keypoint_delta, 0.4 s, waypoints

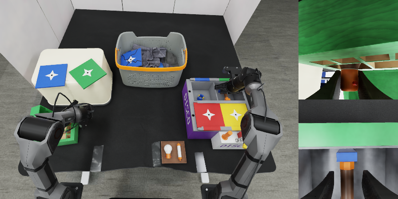R 417 759 489, 1 96 27, 100 -1 0, 34. L -416 790 353, -75 62 23, -29 0 -96, 19. Camera 857, 2 87 50, 100 -2 0

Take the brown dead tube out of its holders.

R499501499522499500476500501 L499504498505500512498500488
